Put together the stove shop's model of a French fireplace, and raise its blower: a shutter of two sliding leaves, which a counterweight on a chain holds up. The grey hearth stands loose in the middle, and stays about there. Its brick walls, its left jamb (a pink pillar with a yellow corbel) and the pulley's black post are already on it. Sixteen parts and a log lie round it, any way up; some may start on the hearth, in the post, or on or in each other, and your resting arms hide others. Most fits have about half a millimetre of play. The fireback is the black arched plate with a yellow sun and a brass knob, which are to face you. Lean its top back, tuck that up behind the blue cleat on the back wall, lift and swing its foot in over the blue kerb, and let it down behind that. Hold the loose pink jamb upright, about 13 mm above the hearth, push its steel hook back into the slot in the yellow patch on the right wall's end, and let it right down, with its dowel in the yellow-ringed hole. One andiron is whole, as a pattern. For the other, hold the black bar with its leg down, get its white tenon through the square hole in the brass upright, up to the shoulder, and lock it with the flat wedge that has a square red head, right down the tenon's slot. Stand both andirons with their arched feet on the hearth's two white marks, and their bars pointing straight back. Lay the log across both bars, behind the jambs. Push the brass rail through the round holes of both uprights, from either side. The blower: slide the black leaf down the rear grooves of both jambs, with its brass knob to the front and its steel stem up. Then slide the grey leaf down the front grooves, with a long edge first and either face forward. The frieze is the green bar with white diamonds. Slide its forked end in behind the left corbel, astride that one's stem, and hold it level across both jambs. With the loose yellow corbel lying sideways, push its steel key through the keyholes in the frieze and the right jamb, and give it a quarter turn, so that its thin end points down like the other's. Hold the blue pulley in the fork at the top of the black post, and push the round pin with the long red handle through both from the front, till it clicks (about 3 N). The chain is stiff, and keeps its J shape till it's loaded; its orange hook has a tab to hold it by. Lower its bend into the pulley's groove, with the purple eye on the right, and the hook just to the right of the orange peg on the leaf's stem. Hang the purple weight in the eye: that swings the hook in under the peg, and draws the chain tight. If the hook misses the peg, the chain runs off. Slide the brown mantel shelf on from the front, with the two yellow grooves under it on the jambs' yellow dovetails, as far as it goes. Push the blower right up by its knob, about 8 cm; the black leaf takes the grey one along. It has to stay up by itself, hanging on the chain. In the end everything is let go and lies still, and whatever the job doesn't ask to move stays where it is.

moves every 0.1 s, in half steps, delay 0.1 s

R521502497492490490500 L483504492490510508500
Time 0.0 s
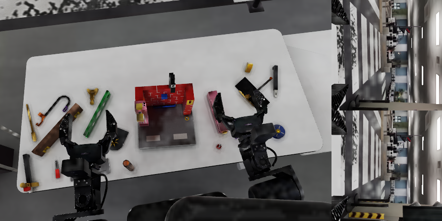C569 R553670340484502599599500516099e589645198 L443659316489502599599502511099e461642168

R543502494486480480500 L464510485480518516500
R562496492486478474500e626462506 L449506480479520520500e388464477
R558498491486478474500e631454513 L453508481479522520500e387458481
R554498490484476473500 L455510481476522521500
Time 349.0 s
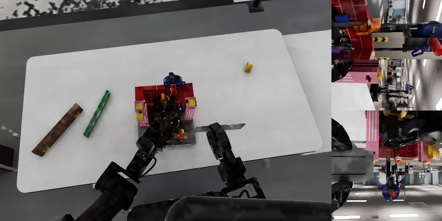C569 R534676307467508594498400508057e623638230 L510697331555499584584500445017e443650222

L504502507
L504502507
L506502510
L503502505
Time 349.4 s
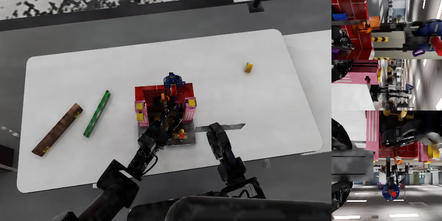C569 R534676307467508594498400508057e623638230 L512697332555499583583500445017e445650224

hold
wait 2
L498502500500494502500
L498504500500488502500
L503504495500486500492
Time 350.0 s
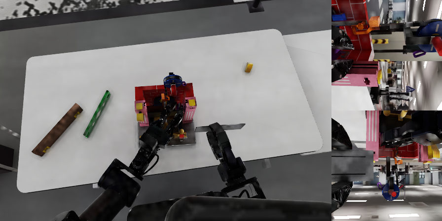C569 R534676307467508594498400508057e623638230 L511697333552500585585501448017e446651224

L506504493500484500492
L505502495500484500492
L503504497498484500500
L501504496498490500491
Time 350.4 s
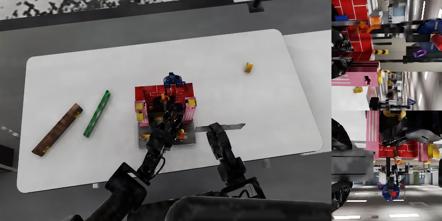C569 R534676307467508594498400508057e623638230 L512698333542500591591502458009e448652222

L501502496499498498492
L501502496500500500492
L501504496
L501504496
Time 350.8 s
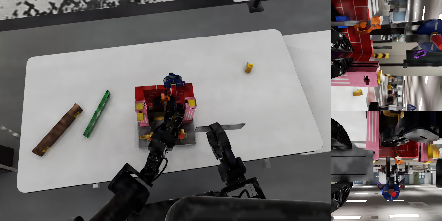C569 R534676307467508594498400508057e623638230 L512698333540500592592501460008e449652221

L501502496
L500502498
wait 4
L502500500
L501498504
L501494504
L499492504
L499488504
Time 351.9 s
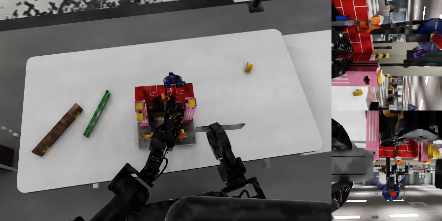C569 R534676307467508594498400508057e623638230 L512698333540500592592501460008e449652221

L499486504
L499484504
L499482506
L499484506
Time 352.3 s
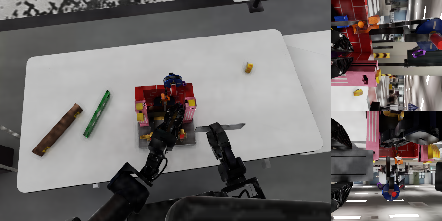C569 R534676307467508594498400508057e623638230 L512697333540501592592501460008e447652220

L499488506
L499490504
L497492503
L499490504
L499490506
L499492504
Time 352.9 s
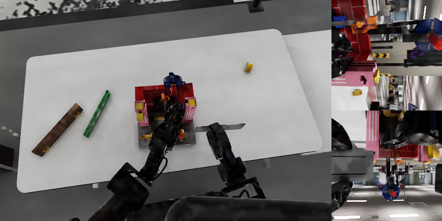C569 R534676307467508594498400508057e623638230 L512696333540501592592501460008e447652220

L499494504
L499494504
L500496502
hold
